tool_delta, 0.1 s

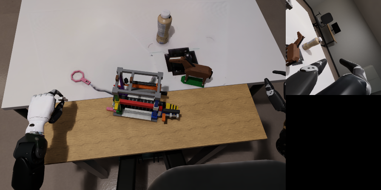R 380 556 340, -59 1 81, 36 -89 28, 24, tips -1 93 171, -1 138 178, -14 100 120, -32 100 120, -50 102 118. L -292 715 340, 35 70 62, -20 -59 78, 12, tips -1 105 162, -4 137 172, 7 102 116, 26 106 115, 44 111 111. Camera 872, 0 90 45, 100 0 0

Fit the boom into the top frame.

R500500500500500500505t500500500i500500500r500500500 L498500499500499500488i500500500
